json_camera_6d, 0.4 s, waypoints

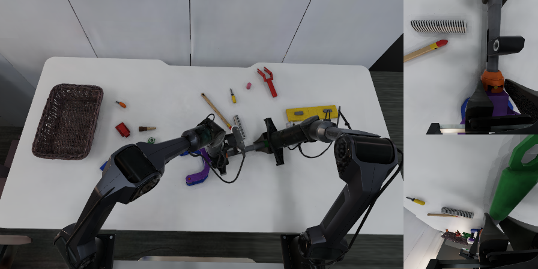R 209 42 949, -56 26 79, 23 96 -15, 22. L 59 81 922, 15 38 91, 26 87 -41, 51. Camera 903, 3 -41 -91
{"right": {"position": [0.209, 0.042, 0.949], "rotation": [0.796, -0.095, 0.597, 0.228, 0.962, -0.151], "gripper": 0.022}, "left": {"position": [0.059, 0.081, 0.922], "rotation": [0.953, -0.300, -0.030, 0.262, 0.874, -0.410], "gripper": 0.051}}

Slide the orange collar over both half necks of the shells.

{"right": {"position": [0.208, 0.043, 0.949], "rotation": [0.788, -0.088, 0.610, 0.229, 0.961, -0.157], "gripper": 0.000}, "left": {"position": [0.060, 0.081, 0.921], "rotation": [0.962, -0.271, -0.044, 0.259, 0.950, -0.172], "gripper": 0.050}}
